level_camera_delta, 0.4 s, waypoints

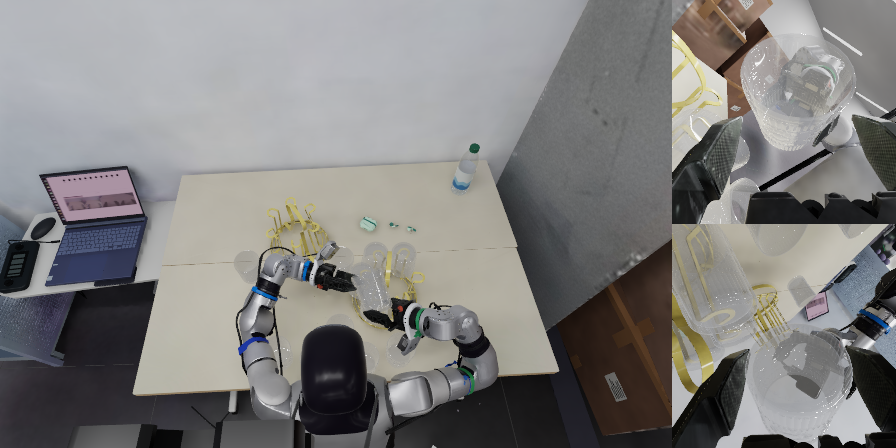R 76 885 340, -72 54 45, -69 -48 -54, 69. L 25 862 389, 94 -7 -34, -26 -80 -55, 81. Camera 1128, -2 83 55, 100 3 0

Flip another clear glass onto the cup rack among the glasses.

R513474507467523531486 L451515519509491508501
